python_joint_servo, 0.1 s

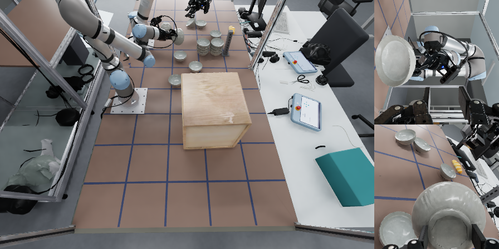R joints 118 -96 145 -199 -77 -51, 341 24 272, 64 59 -49, 74 -30 61, 56. L joints -76 -119 -75 -165 51 89, 440 171 362, -60 -80 -3, -2 -2 100, 39. Camera 415 -1128 997, 2 48 -88, 100 -1 2
right.servo_j([2.058, -1.680, 2.538, -3.477, -1.350, -0.892])
right.gripper.move(0.056)
left.servo_j([-1.326, -2.075, -1.314, -2.874, 0.893, 1.560])
left.gripper.move(0.039)

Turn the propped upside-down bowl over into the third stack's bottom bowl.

right.servo_j([2.015, -1.496, 2.443, -3.785, -1.122, -0.917])
right.gripper.move(0.017)
left.gripper.move(0.040)
